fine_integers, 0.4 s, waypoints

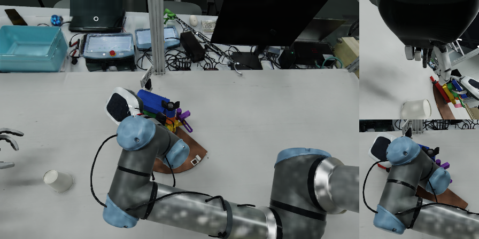R 623 119 185, 29 7 -95, 64 73 25, 98, tips -27 83 201, -24 194 199, -52 159 185, -19 106 114, -62 116 85. L 456 478 201, 18 -98 -7, -95 -19 23, 105, tips -65 -77 185, -59 -196 189, -84 -159 173, -37 -102 119, -79 -117 77. Camera 186 -29 844, 50 -7 -86, -6 -100 5
62348,11930,18469,10452,26843,2527,9775,-2714,8264,20097,-2402,19417,19858,-5154,15934,18498,-1864,10600,11399,-6217,11613,8476,45620,47754,20067,14826,-9657,11416,10500,-6458,-7699,18534,-5931,-19649,18867,-8369,-15903,17287,-3706,-10187,11917,-7950,-11695,7693

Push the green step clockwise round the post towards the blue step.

63827,12070,18836,10448,26817,2581,10499,-2726,8344,20083,-2427,19335,19860,-5154,15918,18490,-1850,10610,11382,-6215,11615,8474,45629,47768,20070,14832,-9667,11410,10478,-6471,-7787,18522,-5918,-19687,18867,-8369,-15900,17286,-3683,-10196,11894,-7946,-11697,7689
